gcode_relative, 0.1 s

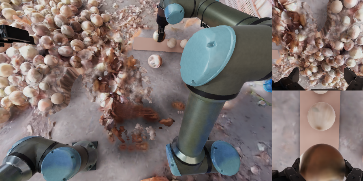R 703 -152 84, 0 0 -100, -99 12 0, 80. L 374 375 428, 51 0 -86, -4 100 -2, 88. Camera 92 25 735, 34 -2 -94, -4 -100 0

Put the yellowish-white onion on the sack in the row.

T1 G91 G1 X-0.3 Y-0.1 Z-5.1 A0.0 B0.0 C0.0 S40.3
